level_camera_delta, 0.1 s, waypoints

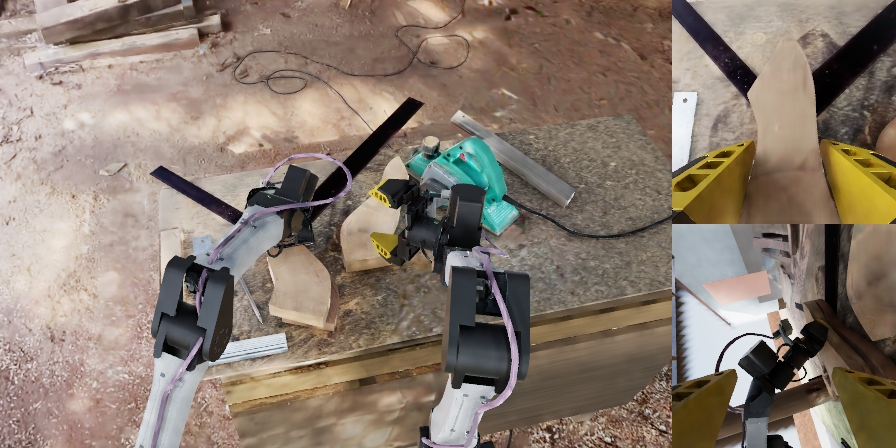R 72 813 693, -81 19 55, 6 97 -25, 94. L -115 944 751, -14 84 52, 97 2 23, 65. Camera 1003, 0 77 64, 100 0 0

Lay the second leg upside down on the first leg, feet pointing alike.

R500500500500501501501 L499497500499499500460
